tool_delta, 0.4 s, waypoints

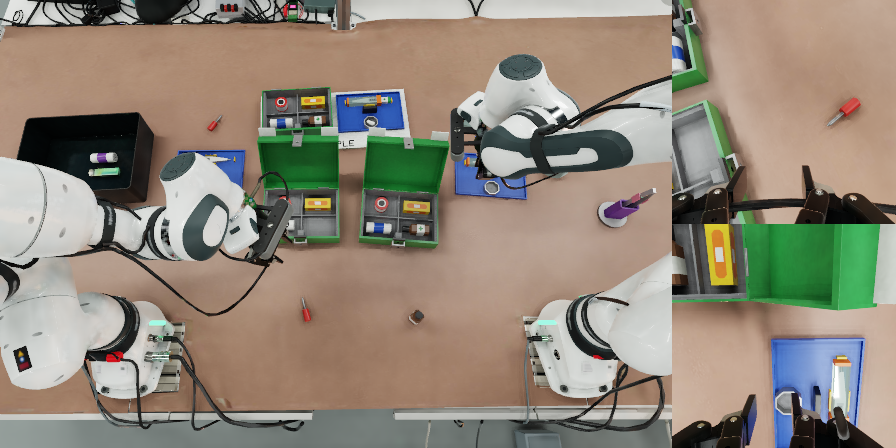R 355 904 477, 11 99 -4, 9 3 100, 33. L -136 909 269, 39 91 -15, -39 1 -92, 50. Camera 1034, -1 94 35, 100 1 0

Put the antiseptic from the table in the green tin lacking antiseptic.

R437556557496513500501 L608502568490529514501
